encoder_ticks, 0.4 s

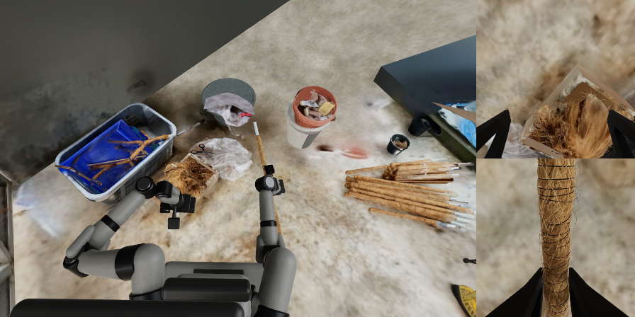R joints -10 0 -2 -94 -55 81 -60, 538 -223 159, 30 5 -95, 22 -98 2, 22. L joints -23 60 -25 -124 -29 -54 -92, 367 172 288, 2 -1 -100, -2 100 -1, 89. Camera -91 -50 1376, 56 -1 -83, 2 -100 3
1936,2052,2026,978,1422,2967,1367,22,1784,2735,1766,635,1723,1439,998,89

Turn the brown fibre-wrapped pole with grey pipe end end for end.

1949,1766,2234,1023,1371,2958,1633,0,1785,2734,1764,630,1721,1443,997,89
